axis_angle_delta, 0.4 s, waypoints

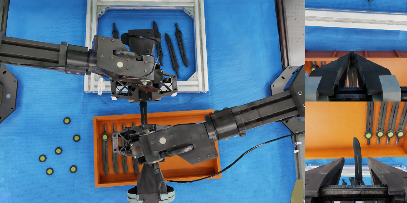R -123 0 131, 11 1 -99, -5 100 0, 38. L -10 12 101, 0 1 -100, 8 -100 -1, 5. Camera -162 16 787, 19 -4 -98, 1 -100 4

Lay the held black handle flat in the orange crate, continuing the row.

right position: 0.5 0.0 -2.0; rotation: -0.86 -0.44 -0.25 1.2
left position: -0.5 -0.4 0.6; rotation: -0.67 0.02 -0.74 1.0; gripper: 0.0
